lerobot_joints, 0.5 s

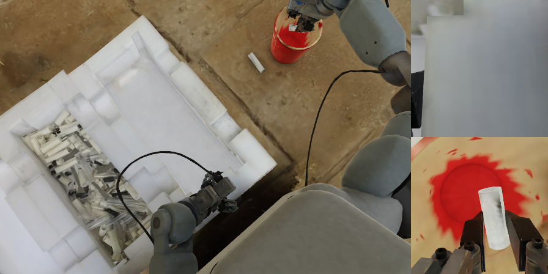R joints -51 38 22 57 -13 -27 -61, 429 -606 143, 21 2 -98, 58 -81 11, 20. L joints 76 -73 6 -110 39 26 64, 180 -104 166, -4 -64 -76, -100 5 2, 83. Camera 143 30 1331, 16 -14 -98, -65 -76 0
{"right_j1.pos": -50.6, "right_j2.pos": 38.0, "right_j3.pos": 21.6, "right_j4.pos": 57.4, "right_j5.pos": -13.4, "right_j6.pos": -27.1, "right_j7.pos": -61.0, "right_grip.pos": 20, "left_j1.pos": 76.2, "left_j2.pos": -72.7, "left_j3.pos": 6.2, "left_j4.pos": -109.6, "left_j5.pos": 38.6, "left_j6.pos": 26.0, "left_j7.pos": 63.8, "left_grip.pos": 82}

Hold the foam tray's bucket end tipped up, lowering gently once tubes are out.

{"right_j1.pos": -43.8, "right_j2.pos": 44.3, "right_j3.pos": 17.9, "right_j4.pos": 42.4, "right_j5.pos": -16.4, "right_j6.pos": -18.8, "right_j7.pos": -55.8, "right_grip.pos": 0, "left_j1.pos": 76.3, "left_j2.pos": -72.7, "left_j3.pos": 5.8, "left_j4.pos": -109.6, "left_j5.pos": 38.5, "left_j6.pos": 25.7, "left_j7.pos": 63.3, "left_grip.pos": 74}
